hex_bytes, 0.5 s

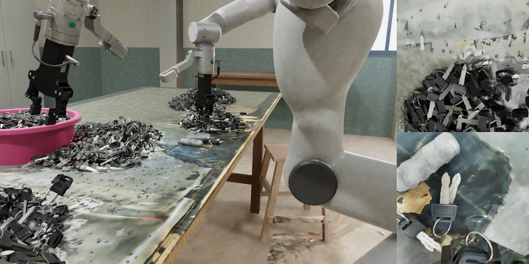R 18 216 1142, -1 100 -1, -47 0 88, 29. L -277 116 655, -35 93 13, 80 37 -48, 36. Camera 294, 0 23 97, 100 -1 0

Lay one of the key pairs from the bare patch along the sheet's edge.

9CD5EF80184286736DC0B8008008008008008007DA
